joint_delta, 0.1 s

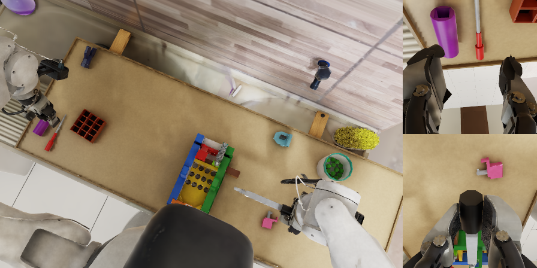R joints -93 51 122 -125 -149 39 -67, 276 -204 158, 0 0 -100, -100 -1 0, 21. L joints 87 45 -67 -103 -44 -14 -73, 245 487 101, -24 -6 -97, -6 -100 7, 52. Camera 189 1 1060, 19 8 -98, 40 -91 0

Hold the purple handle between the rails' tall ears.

R500500500500500500501479 L513517520495513488526501
